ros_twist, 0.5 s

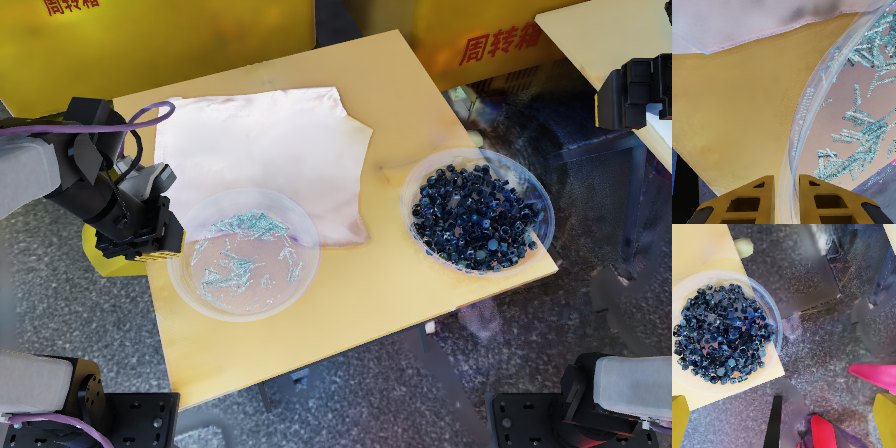R 267 -349 302, 45 0 -89, 0 -100 0, 92. L 216 223 84, 1 -40 -91, 2 -91 41, 8. Camera -125 4 716, 52 -1 -86, 0 -100 1

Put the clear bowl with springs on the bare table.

right_twist: {linear: {x: 0.000, y: 0.000, z: 0.000}, angular: {x: 0.00, y: 0.00, z: 0.00}}
right_gripper: {position: 0.093}
left_twist: {linear: {x: -0.053, y: 0.004, z: -0.033}, angular: {x: 0.00, y: 0.00, z: -0.08}}
left_gripper: {position: 0.000}
